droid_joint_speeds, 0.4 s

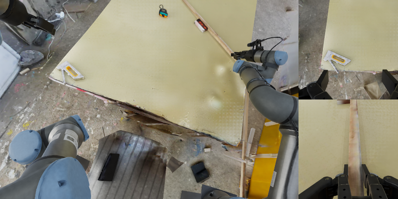R joints -92 -161 -50 -23 123 -35, 949 -419 118, 51 53 -68, 69 -72 -4, 25. L joints -46 -55 -111 -85 71 41, 376 458 539, 45 -3 -89, -2 -100 2, 88. Camera -4 -11 1025, 43 5 -90, 28 -96 8

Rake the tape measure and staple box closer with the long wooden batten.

[0.02, 0.10, -0.18, -0.10, 0.18, -0.30, 1.00, 0.00, 0.00, 0.00, 0.00, 0.00, 0.00, 0.00]
